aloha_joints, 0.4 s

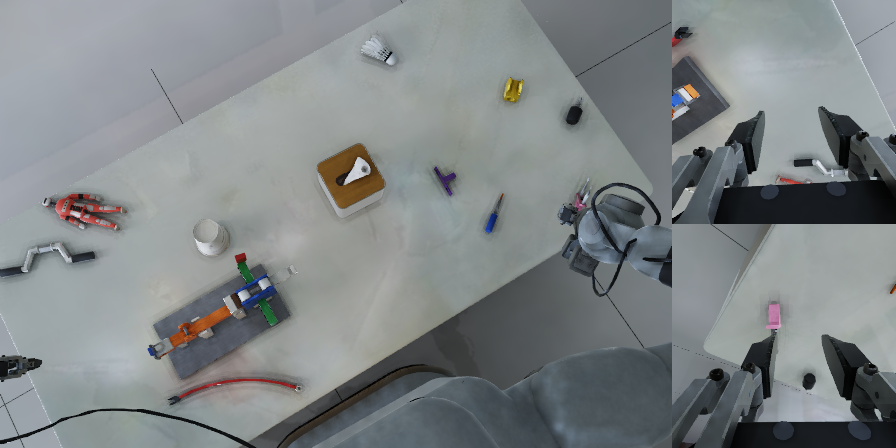R joints 25 -16 -108 109 -57 -1 -38, 208 -586 119, 27 -33 -91, 77 64 -1, 39. L joints -50 -40 139 -69 88 -27 -43, 443 476 189, 1 -24 -97, 46 86 -21, 44. Camera 143 0 1365, 21 -12 -97, -48 -88 0
[-0.873, -0.694, 2.430, -1.197, 1.543, -0.468, -0.750, 0.44, 0.437, -0.285, -1.884, 1.907, -0.992, -0.019, -0.660, 0.39]

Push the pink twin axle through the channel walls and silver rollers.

[-0.873, -0.694, 2.430, -1.197, 1.543, -0.468, -0.750, 0.44, 0.422, -0.243, -1.924, 1.818, -0.951, -0.072, -0.581, 0.40]
